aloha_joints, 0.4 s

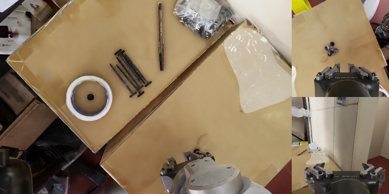R joints -105 57 71 134 42 -33 -22, 420 -342 180, 93 26 -28, 27 -96 1, 102. L joints 124 72 -79 -94 -28 -10 64, 454 44 111, 1 0 -100, -34 94 0, 22. Camera 593 151 720, -3 -7 -100, 2 -100 7
[2.169, 1.252, -1.383, -1.642, -0.483, -0.167, 1.110, 0.21, -1.833, 1.000, 1.239, 2.331, 0.735, -0.581, -0.392, 1.00]

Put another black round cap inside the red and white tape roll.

[2.176, 1.313, -1.419, -1.671, -0.487, -0.149, 1.098, 0.22, -1.833, 1.000, 1.239, 2.331, 0.735, -0.581, -0.392, 1.00]
